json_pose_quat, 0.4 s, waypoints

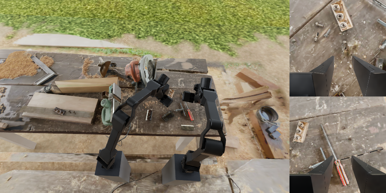R 380 -289 135, 46 -6 -88, -16 -99 -1, 30. L 417 -77 77, 28 -28 -92, -67 -74 2, 30. Camera -134 17 965, 53 2 -85, 5 -100 1
{"right": {"position": [0.380, -0.289, 0.135], "rotation": [0.014, 0.967, -0.079, 0.240], "gripper": 0.030}, "left": {"position": [0.417, -0.077, 0.077], "rotation": [0.081, 0.915, -0.348, 0.186], "gripper": 0.030}}

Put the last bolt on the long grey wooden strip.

{"right": {"rotation": [0.014, 0.968, -0.079, 0.239], "gripper": 0.031}, "left": {"position": [0.424, -0.096, 0.057], "rotation": [0.080, 0.915, -0.348, 0.188]}}
